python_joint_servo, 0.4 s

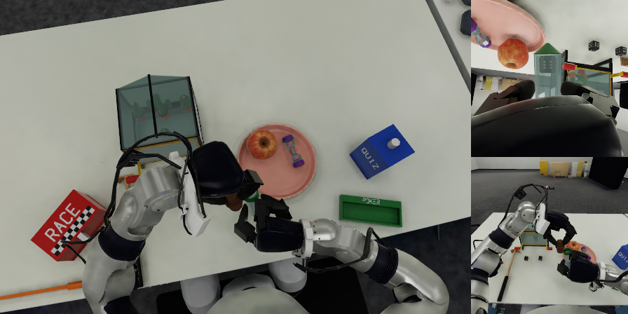R joints -12 -59 41 -33 -101 -14 -26, 268 -46 132, 83 19 -53, -27 96 -7, 33, tips -20 63 131, -21 101 125, -47 35 52. L joints -59 32 -35 7 -2 -19 -54, 275 -2 227, -28 -16 -95, 9 -99 14, 18, tips 20 73 130, 16 94 129, 49 36 55. Camera 181 6 755, 30 -5 -95, -18 -98 0
right.servo_j([-0.211, -1.031, 0.713, -0.582, -1.765, -0.246, -0.452])
right.gripper.move(0.033)
right.move_thumb(-0.020, 0.063, 0.131)
right.move_index(-0.021, 0.101, 0.125)
right.move_middle(-0.047, 0.035, 0.052)
left.servo_j([-1.036, 0.563, -0.607, 0.121, -0.035, -0.325, -0.950])
left.gripper.move(0.018)
left.move_thumb(0.020, 0.073, 0.130)
left.move_index(0.016, 0.094, 0.129)
left.move_middle(0.049, 0.036, 0.055)

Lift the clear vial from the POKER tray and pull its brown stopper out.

right.gripper.move(0.000)
right.move_index(-0.021, 0.102, 0.125)
left.servo_j([-0.872, 0.782, -0.547, -0.207, -0.006, -0.215, -0.933])
left.gripper.move(0.000)
